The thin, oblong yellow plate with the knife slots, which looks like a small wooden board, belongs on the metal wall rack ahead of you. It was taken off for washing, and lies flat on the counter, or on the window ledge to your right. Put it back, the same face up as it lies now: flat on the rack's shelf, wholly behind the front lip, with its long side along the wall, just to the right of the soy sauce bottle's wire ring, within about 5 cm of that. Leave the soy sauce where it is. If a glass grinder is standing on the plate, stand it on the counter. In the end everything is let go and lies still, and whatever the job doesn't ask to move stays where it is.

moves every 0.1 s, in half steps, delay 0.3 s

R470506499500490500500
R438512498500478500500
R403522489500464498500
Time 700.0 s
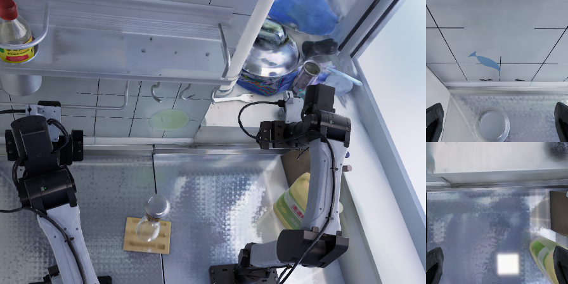C554 R598704396492590544599502514098 L463702377487555582599499517098

R385522482502460498500
R376524464504456499500
R376524454506456499500
R380526438506456499500
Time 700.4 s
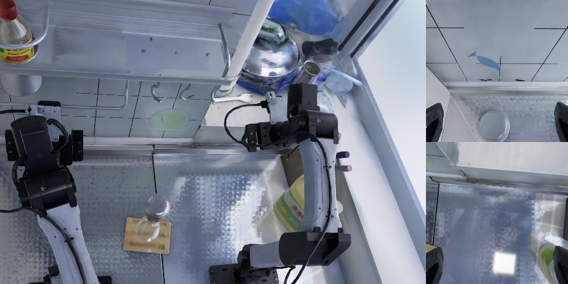C554 R586707395485590540595503531098 L463702377487555582599499517098

R385526433504456501500
R395526420504458501500
R400528413504458501500
R412528405506458501500
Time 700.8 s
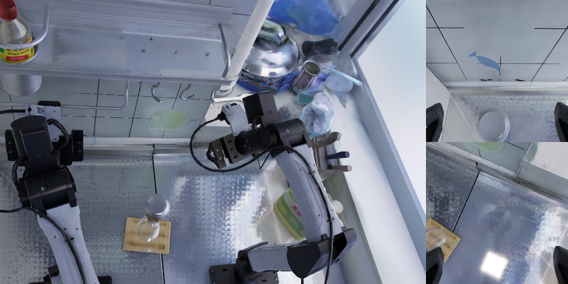C554 R560713385472590533579502562098 L463702377487555582599499517098

R422526403506460501500
R440522409506464501500
R450520417504470503500
R466516432504476503500
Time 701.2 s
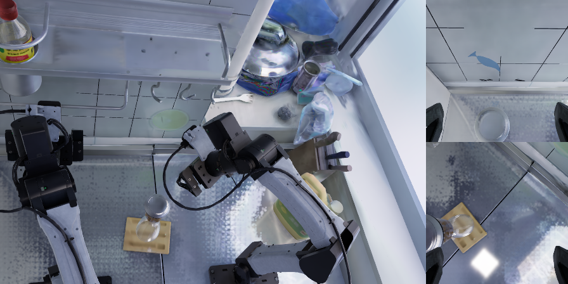C554 R543719368463590524557502582098 L463702377487555582599499517098

R475512441504480503500
R487504470506492503500
R496498489
R502494502504504503500
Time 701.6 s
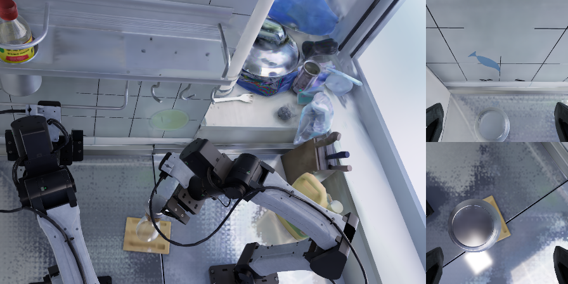C554 R536723355459590517541501591098 L463702377487555582599499517098

R501494504
R499494504
R499494504
R499494504
